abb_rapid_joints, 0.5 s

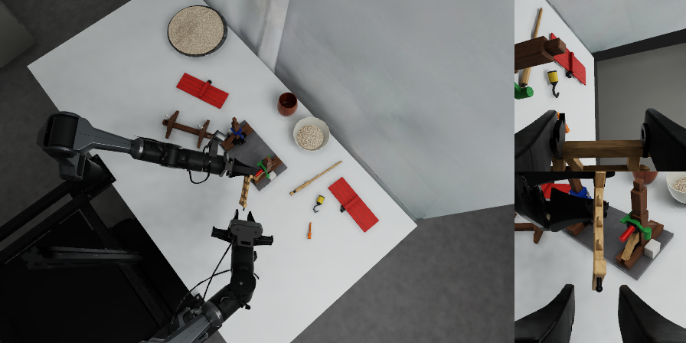R joints -1 75 -39 71 44 -86, 302 -162 204, 50 66 -56, 66 -71 -25, 32. L joints -41 108 -64 13 -22 -83, 397 -68 198, 66 -71 -27, -1 -37 93, 61. Camera 259 -277 1132, 16 20 -97, 77 -64 0
T_ROB_R: MoveAbsJ [-1.4,74.6,-38.7,71.0,43.7,-86.3], vmax, fine, tool0;
T_ROB_R: g_MoveTo 31.6;
T_ROB_L: MoveAbsJ [-40.9,107.9,-63.6,12.8,-22.1,-83.0], vmax, fine, tool0;
T_ROB_L: g_MoveTo 61.5;

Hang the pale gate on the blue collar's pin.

T_ROB_R: MoveAbsJ [3.1,80.3,-39.2,78.2,39.3,-92.7], vmax, fine, tool0;
T_ROB_R: g_MoveTo 32.0;
T_ROB_L: g_MoveTo 20.5;
